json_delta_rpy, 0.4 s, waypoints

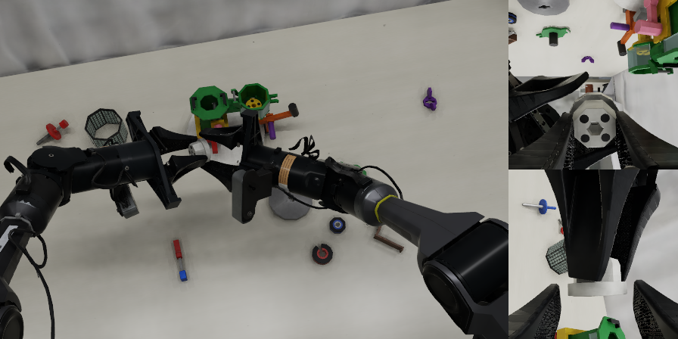R 401 25 189, 51 82 -25, 55 -9 83, 51. L 396 53 199, 29 -84 -46, 95 32 0, 30. Camera -6 9 986, 42 -5 -91, -13 -99 0

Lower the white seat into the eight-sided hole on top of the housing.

{"right": {"position": {"x": 1.0, "y": -0.6, "z": -0.8}, "rotation": {"roll": -0.2, "pitch": 0.0, "yaw": -0.3}, "grip": 0.48}, "left": {"position": {"x": 0.3, "y": 0.2, "z": -0.1}, "grip": 0.00}}
